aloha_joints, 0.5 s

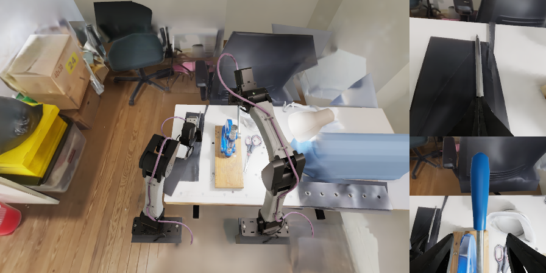R joints 16 110 114 -54 11 12, 493 -122 280, 67 -1 -75, -1 -100 1, 55. L joints -18 122 54 35 -3 -14, 486 76 20, 81 -22 -55, -15 -97 17, 0. Camera -93 18 984, 48 1 -88, 1 -100 -1
[-0.322, 2.130, 0.938, 0.614, -0.045, -0.244, 0.00, 0.282, 1.911, 1.991, -0.944, 0.199, 0.218, 0.62]

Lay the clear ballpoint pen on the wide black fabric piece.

[-0.314, 2.126, 0.946, 0.597, -0.118, -0.246, 0.00, 0.277, 1.895, 1.997, -0.903, 0.204, 0.207, 0.62]
